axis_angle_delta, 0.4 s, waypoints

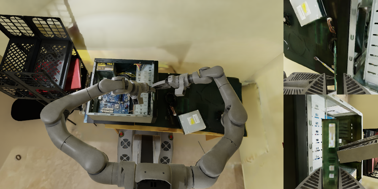R 529 -33 262, 0 82 -57, 0 57 82, 28. L 490 -7 278, 27 -55 -79, 1 82 -57, 28. Camera 51 58 1377, 35 0 -94, 4 -100 2

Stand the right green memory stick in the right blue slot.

right position: 0.0 0.0 0.0; rotation: 0.66 0.00 0.75 0.1; gripper: 2.3
left position: 0.3 -0.6 -1.0; rotation: -0.34 0.35 0.88 0.3; gripper: 1.6
